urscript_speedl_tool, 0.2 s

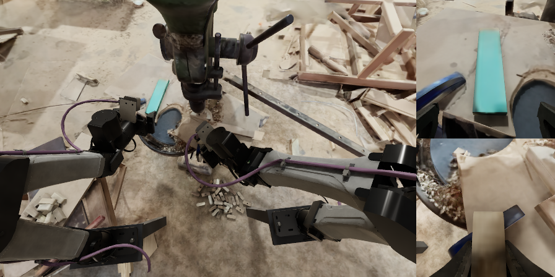R -7 566 188, -51 72 48, 69 0 73, 23. L -233 546 305, 19 45 87, 98 1 -22, 83. Camera 614, 1 94 35, 100 -1 0

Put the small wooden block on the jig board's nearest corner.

speedl(in_tool([-0.075, 0.030, -0.084, 0.10, 0.09, -0.12]), a=5) # right
rq_move(220) # right
speedl(in_tool([0.000, 0.000, 0.000, 0.00, 0.00, 0.00]), a=5) # left
rq_move(18) # left
